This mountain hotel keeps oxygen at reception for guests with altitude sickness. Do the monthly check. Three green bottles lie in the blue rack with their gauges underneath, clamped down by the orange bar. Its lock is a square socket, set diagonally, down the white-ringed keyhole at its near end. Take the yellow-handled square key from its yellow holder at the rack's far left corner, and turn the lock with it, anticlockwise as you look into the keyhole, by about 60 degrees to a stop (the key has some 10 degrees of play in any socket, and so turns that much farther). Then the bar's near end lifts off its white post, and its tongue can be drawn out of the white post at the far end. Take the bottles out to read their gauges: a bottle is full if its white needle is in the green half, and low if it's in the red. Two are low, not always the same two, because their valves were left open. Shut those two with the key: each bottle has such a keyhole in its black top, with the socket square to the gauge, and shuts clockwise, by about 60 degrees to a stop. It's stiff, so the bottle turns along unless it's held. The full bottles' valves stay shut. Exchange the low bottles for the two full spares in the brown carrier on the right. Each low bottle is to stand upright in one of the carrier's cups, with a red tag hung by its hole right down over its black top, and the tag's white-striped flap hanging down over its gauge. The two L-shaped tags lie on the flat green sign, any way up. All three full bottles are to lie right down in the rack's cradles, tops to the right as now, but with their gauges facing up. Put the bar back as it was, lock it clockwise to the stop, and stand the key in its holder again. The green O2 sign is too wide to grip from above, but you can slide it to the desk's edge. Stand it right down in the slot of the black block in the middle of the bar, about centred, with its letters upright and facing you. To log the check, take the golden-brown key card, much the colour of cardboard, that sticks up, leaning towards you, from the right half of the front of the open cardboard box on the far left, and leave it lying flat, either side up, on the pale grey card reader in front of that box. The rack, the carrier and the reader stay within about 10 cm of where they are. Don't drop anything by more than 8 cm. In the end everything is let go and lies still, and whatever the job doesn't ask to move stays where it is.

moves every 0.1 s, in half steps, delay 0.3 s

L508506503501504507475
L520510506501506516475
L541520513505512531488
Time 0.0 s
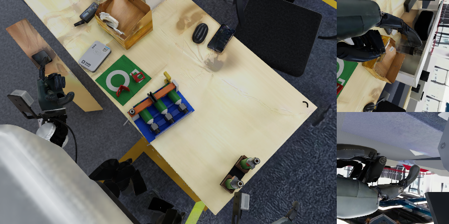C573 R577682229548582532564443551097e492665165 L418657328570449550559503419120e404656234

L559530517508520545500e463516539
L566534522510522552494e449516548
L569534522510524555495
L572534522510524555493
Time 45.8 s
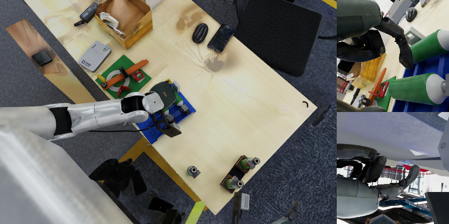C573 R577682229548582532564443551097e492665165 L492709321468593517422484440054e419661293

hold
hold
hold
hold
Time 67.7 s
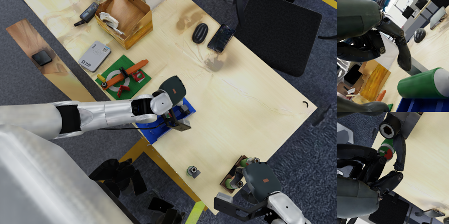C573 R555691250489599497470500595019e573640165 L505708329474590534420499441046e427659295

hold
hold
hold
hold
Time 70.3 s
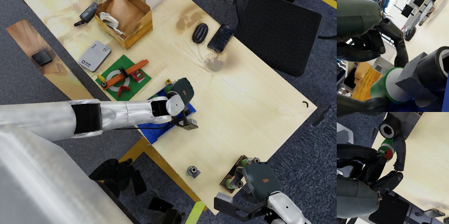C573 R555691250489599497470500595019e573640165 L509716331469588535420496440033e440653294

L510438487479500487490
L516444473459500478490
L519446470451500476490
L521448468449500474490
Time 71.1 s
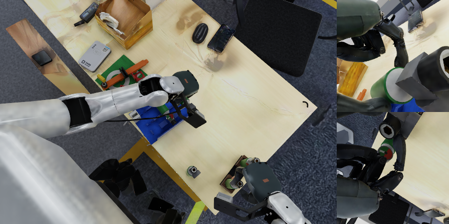C573 R555691250489599497470500595019e573640165 L515695322490599491418487445033e434655297

L509464460448500473490
L503470458446502474490
L495476455446504474490
L489482452445504473490
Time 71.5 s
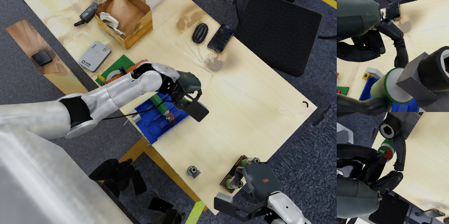C573 R555691250489599497470500595019e573640165 L518685313509588453414482451033e434656295

L481494449445504473490
L476500448445506473490
L475502452448506476490e469514491
L473502456452504477490e472510494
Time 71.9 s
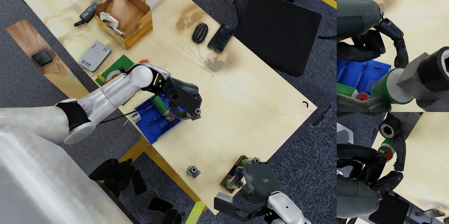C573 R555691250489599497470500595019e573640165 L516681303522559422409484462033e431659292

L479508467468504487490
L487508479479502493490
L496500490490502496490
L499500496
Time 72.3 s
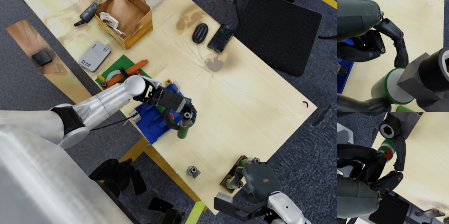C573 R555691250489599497470500595019e573640165 L511681294526526407405487470033e426661290

hold
hold
hold
L509508494504492499490
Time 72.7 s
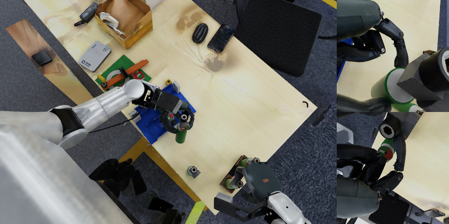C573 R555691250489599497470500595019e573640165 L511681293525522406405488471033e425661288

L516518487507486499490
L530538471514472503490
L546554461523460503490
L553562448524454502490
L557564447525450503490
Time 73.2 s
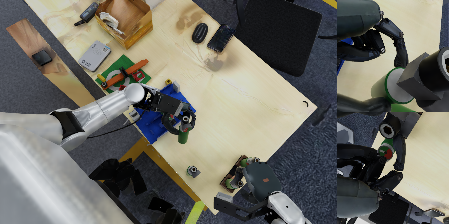C573 R555691250489599497470500595019e573640165 L515685292537529412409490459033e426662282

L544564454518462504490e519496451
L531560461511474503490e524492482
L514556483508488503490
L506542489
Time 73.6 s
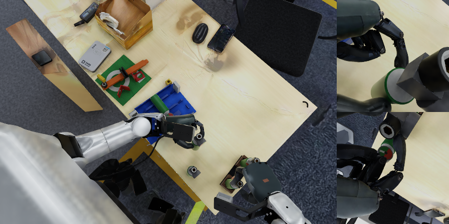C573 R555691250489599497470500595019e573640165 L526698283563543435429499430033e428663269

L501528501
L503516503
L503506503499500499534
L501500501499500499534e498500513
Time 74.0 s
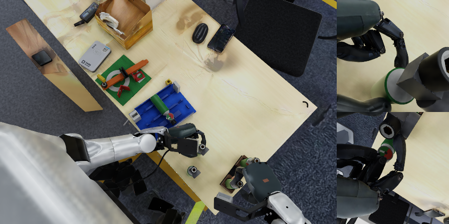C573 R555691250489599497470500595019e573640165 L527708280565547440432501426033e432662269

L500500500500500500527e496502510
L497504500504500501508
L499502501503500500505
hold
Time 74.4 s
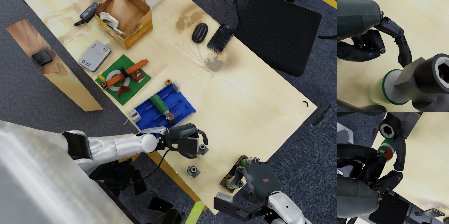C573 R555691250489599497470500595019e573640165 L528708280566546440433501426054e433661271

hold
hold
hold
hold
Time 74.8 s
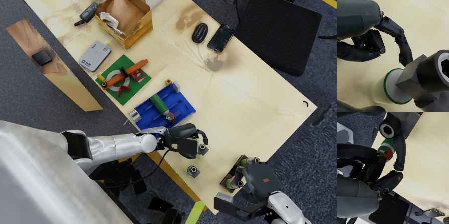C573 R555691250489599497470500595019e574640165 L528708281566546441432501426054e432662271

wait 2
R500484500 L494488506
R500466500 L490474510
R501444501 L479456518
R503430500 L472440522
R488434534504504496490 L459436538
R475446566506508492490 L447436552500502500500e430512538
R453452597509508492490 L440440567501504501500e432506553
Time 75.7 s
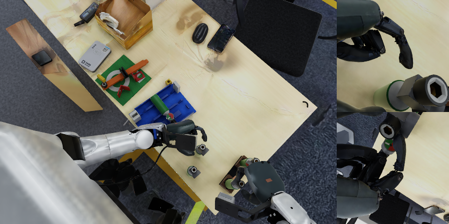C573 R555681250487599496470500595019e574639167 L524699284565546440432501427054e424664272

R444452611509510492490 L437442570506508503500
R438454617510510493490 L434440576504506501500
R436454617511510494490 L436440577504506501500
R424456608513506502490 L440442573506506503500
